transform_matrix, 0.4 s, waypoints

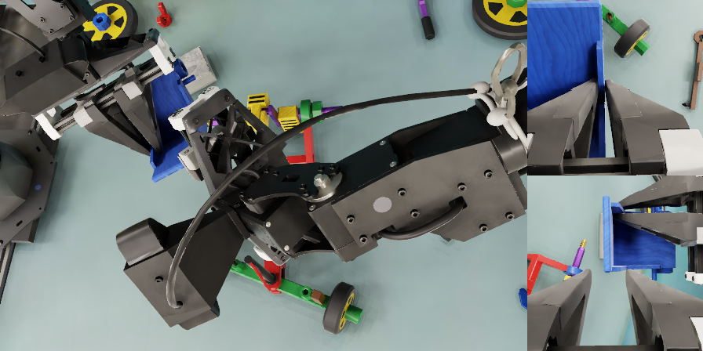R -69 -12 279, 39 71 -58, 54 33 77, 23. L -21 84 231, -45 -33 -83, -45 89 -10, 4. Camera -244 -205 707, 34 29 -89, 10 -96 -27
right matrix: -0.743 0.540 0.394 -0.069 0.619 0.333 0.711 -0.012 0.253 0.773 -0.582 0.279; gripper: 0.023
left matrix: -0.769 -0.451 -0.452 -0.021 -0.327 0.887 -0.327 0.084 0.548 -0.104 -0.830 0.231; gripper: 0.004

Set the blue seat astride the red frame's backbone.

right matrix: -0.744 0.542 0.391 -0.054 0.618 0.335 0.711 0.007 0.255 0.771 -0.584 0.263; gripper: 0.022
left matrix: -0.755 -0.453 -0.474 -0.027 -0.328 0.887 -0.326 0.083 0.568 -0.090 -0.818 0.232; gripper: 0.000
